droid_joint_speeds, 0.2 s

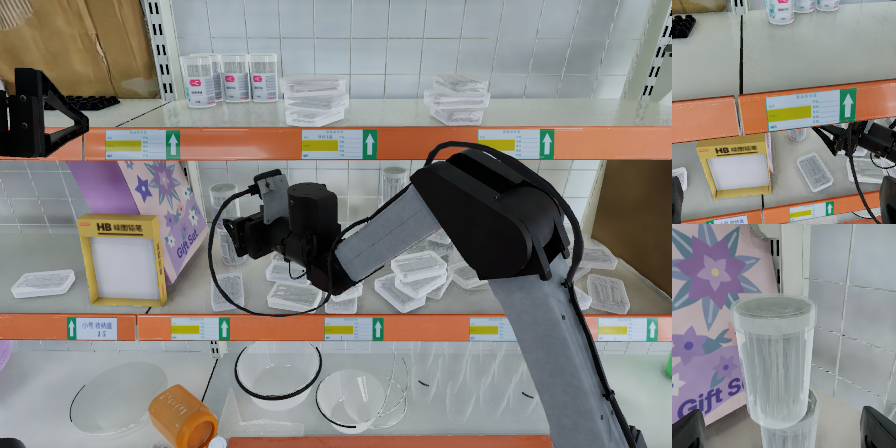R joints 45 122 75 47 1 0, 436 124 117, 72 70 -2, 70 -72 0, 76. L joints -40 42 88 -67 -28 -11, 174 263 350, 93 -16 -33, -17 -99 0, 98. Camera -215 -20 438, 89 -2 -46, -2 -100 0

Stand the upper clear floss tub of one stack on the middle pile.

[0.00, 0.02, 0.04, -0.03, 0.00, 0.00, 0.24, 0.00, 0.00, 0.00, 0.00, 0.00, 0.00, 0.00]
